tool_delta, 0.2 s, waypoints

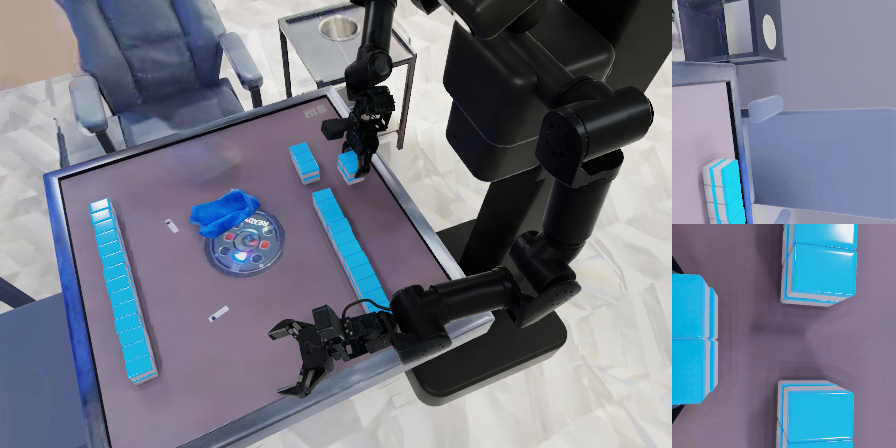R 45 1056 933, -24 96 -11, -42 0 91, 73. L -132 935 322, -94 23 -23, -23 2 97, 107. Camera 1116, 0 82 57, 100 0 0

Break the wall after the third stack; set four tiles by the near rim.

R480500519500499499483
